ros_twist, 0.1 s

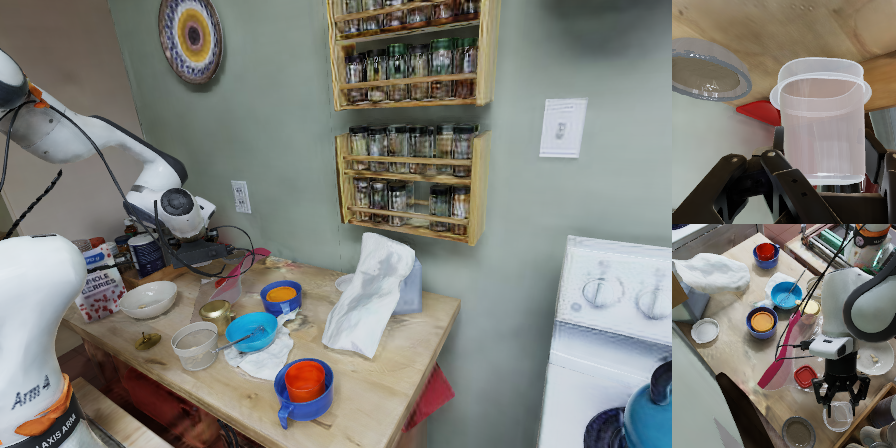R 559 357 91, 46 61 -65, -80 60 -1, 55. Camera -69 -608 546, 77 53 -37, 54 -84 -8

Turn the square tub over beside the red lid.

twist: {linear: {x: 0.000, y: 0.000, z: 0.000}, angular: {x: 0.00, y: 0.00, z: 0.00}}
gripper: {position: 0.016}
